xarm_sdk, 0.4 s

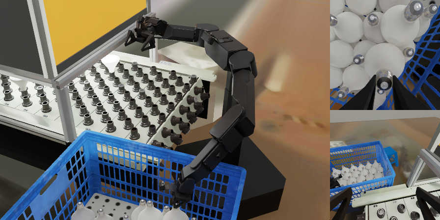R 483 2 478, 78 53 -33, 56 -83 0, 98. L 481 538 -35, 30 -6 -95, -28 -96 -2, 24. Camera 880 1477 1156, -29 -77 -56, -94 35 0
right.set_servo_cartesian([482.8, 1.8, 477.7, -179.5, -70.7, 33.3])
right.set_gripper_position(833)
left.set_servo_cartesian([481.3, 538.4, -35.1, -178.6, -17.9, -16.5])
left.set_gripper_position(208)

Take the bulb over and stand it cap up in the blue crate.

right.set_servo_cartesian([482.8, 1.8, 477.9, -179.4, -70.8, 33.2])
right.set_gripper_position(846)
left.set_servo_cartesian([477.8, 536.4, -47.2, -178.8, -17.5, -16.7])
left.set_gripper_position(150)
